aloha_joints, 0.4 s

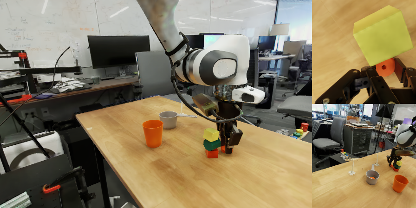R joints 6 41 -10 -104 10 145 21, 648 -40 19, 0 -1 -100, 51 86 0, 36. Camera 198 -342 337, 50 81 -30, 84 -54 -5
[0.104, 0.723, -0.172, -1.807, 0.175, 2.523, 0.361, 0.41]

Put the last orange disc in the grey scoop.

[0.070, 0.776, -0.186, -1.460, 0.153, 2.221, 0.375, 0.01]
